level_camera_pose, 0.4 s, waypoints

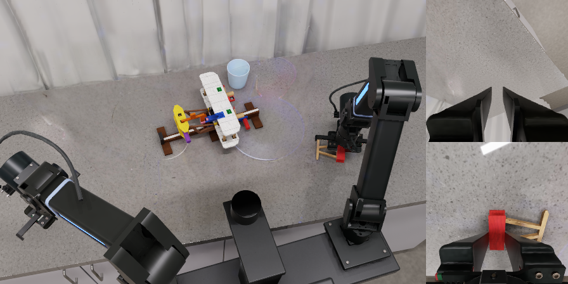R 398 1126 662, 12 98 16, -98 10 17, 24. L -360 879 360, -30 93 20, -56 0 -83, 14. Camera 1146, 0 85 52, 100 0 0
R600782415512598516402510517024 L410720340470593520444500417014

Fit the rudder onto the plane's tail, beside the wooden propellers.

R599773415512598516402510517000 L410720340470593520443500418013
